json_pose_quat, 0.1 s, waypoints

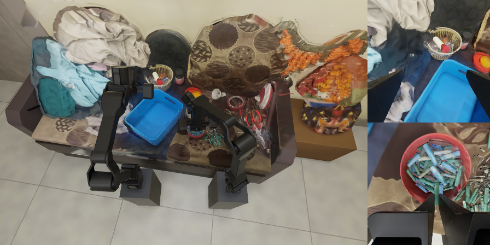R 260 -55 64, -1 -1 -100, 14 -99 1, 3. L 354 226 282, 75 0 -66, -2 -100 -2, 86. Camera -174 -15 966, 47 3 -88, 4 -100 -1
{"right": {"position": [0.260, -0.055, 0.064], "rotation": [0.003, 0.997, 0.072, -0.003], "gripper": 0.003}, "left": {"position": [0.354, 0.226, 0.282], "rotation": [0.003, -0.911, 0.013, -0.411], "gripper": 0.086}}

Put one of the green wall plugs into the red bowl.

{"right": {"position": [0.269, -0.046, 0.049], "rotation": [0.003, 0.992, 0.126, -0.002], "gripper": 0.000}}
